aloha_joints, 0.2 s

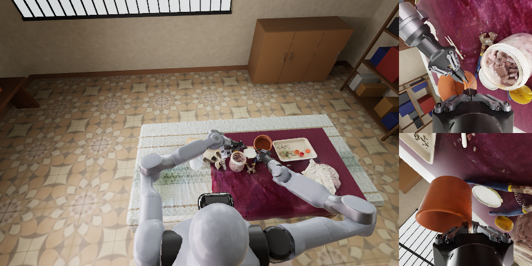R joints -150 -11 89 104 -130 3 -17, 600 -366 103, 89 18 -42, -41 70 -58, 9. L joints -23 -82 62 -69 28 -23 24, 577 -289 154, 22 -76 -61, 22 65 -73, 2. Camera -116 49 1173, 63 -4 -77, -7 -100 -1
[-0.398, -1.429, 1.081, -1.200, 0.494, -0.402, 0.424, 0.02, -2.621, -0.184, 1.553, 1.823, -2.272, 0.058, -0.301, 0.10]

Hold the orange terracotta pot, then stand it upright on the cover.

[-0.399, -1.426, 1.084, -1.198, 0.496, -0.400, 0.429, 0.00, -2.621, -0.181, 1.552, 1.821, -2.275, 0.060, -0.301, 0.00]
